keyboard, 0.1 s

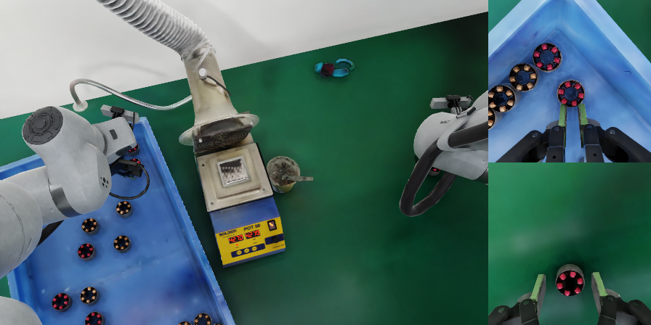R 453 871 505, -2 99 17, 100 0 8, 60. L -270 862 483, 13 95 28, 96 -5 -28, 18. Camera 893, 0 86 51, 100 0 0

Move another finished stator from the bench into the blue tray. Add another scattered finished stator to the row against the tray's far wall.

R> x1 L> d3 w10 l1
